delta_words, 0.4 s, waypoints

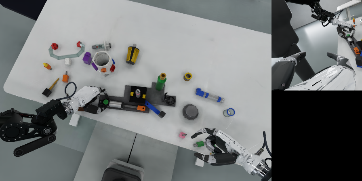R 167 580 -5, -99 10 -4, 0 40 92, 45, tips 0 96 197, -1 170 206, -11 117 143, -31 122 144, -48 129 144. L -132 736 158, 71 68 -16, 23 -1 97, 24, tips 26 104 197, 28 160 206, 31 119 145, 50 121 142, 66 128 140. Camera 760, -2 96 27, 100 2 0

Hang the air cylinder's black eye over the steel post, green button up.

R right 0 open 6t500500500i500500500 L left 3 up 2 away 1 tipaway 0 open 28t500491501i500509502r500500500
